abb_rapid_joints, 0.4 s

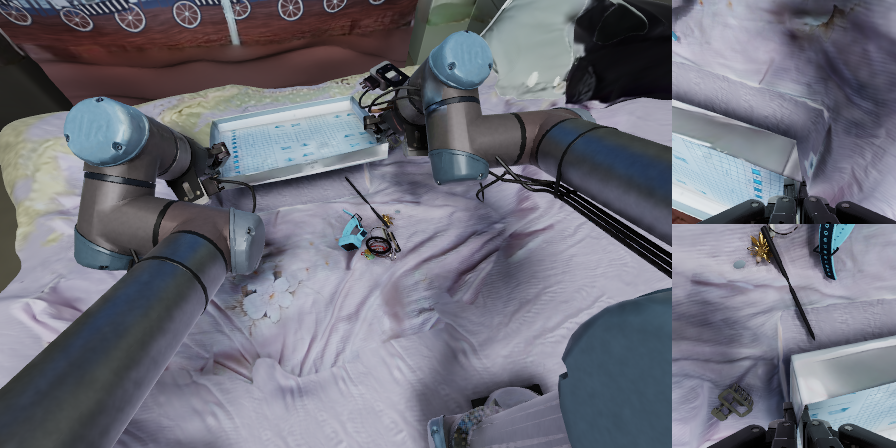R joints 84 -78 114 -147 -79 2, 613 -163 186, 38 14 -91, 7 98 18, 5. L joints 68 -83 119 -151 -88 -35, 584 198 207, 42 -12 -90, -20 95 -22, 4. Camera 162 36 785, 40 -9 -91, -21 -98 0
T_ROB_R: MoveAbsJ [84.0,-77.9,113.7,-147.3,-79.2,2.3], vmax, fine, tool0;
T_ROB_R: g_MoveTo 5.3;
T_ROB_L: MoveAbsJ [68.0,-83.4,119.0,-150.7,-87.6,-35.5], vmax, fine, tool0;
T_ROB_L: g_MoveTo 3.7;

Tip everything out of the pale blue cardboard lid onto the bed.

T_ROB_R: MoveAbsJ [84.3,-72.9,114.6,-158.8,-78.4,3.8], vmax, fine, tool0;
T_ROB_R: g_MoveTo 0.0;
T_ROB_L: MoveAbsJ [68.5,-78.6,119.8,-160.8,-85.3,-33.6], vmax, fine, tool0;
T_ROB_L: g_MoveTo 0.0;
